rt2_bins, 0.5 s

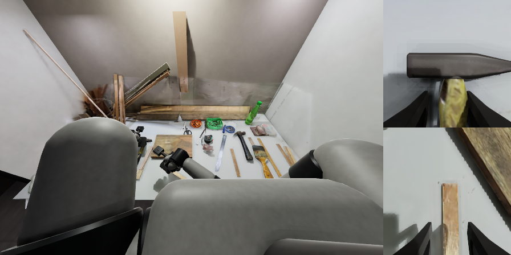R 351 209 66, 26 43 -87, 84 -54 -1, 33. L 539 424 13, 42 -1 -91, -3 -100 -1, 35. Base. Camera 63 61 677, 70 0 -72, 0 -100 0

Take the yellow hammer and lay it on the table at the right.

0 128 128 128 128 128 128 161 128 126 128 127 128 127 255 128 128 128
